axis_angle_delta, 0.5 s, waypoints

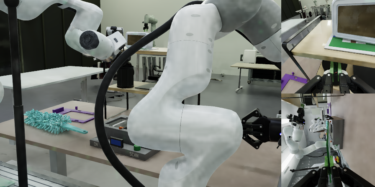R 354 -445 128, -2 100 -10, 1 -10 -100, 5. L 561 108 292, 93 19 -32, 20 -98 0, 10. Camera -639 -652 458, 85 47 -22, 49 -87 0

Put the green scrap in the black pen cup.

right position: 0.0 0.0 0.0; gripper: 0.0
left position: 2.0 0.5 -0.6; rotation: -0.46 0.16 0.87 0.1; gripper: 0.0
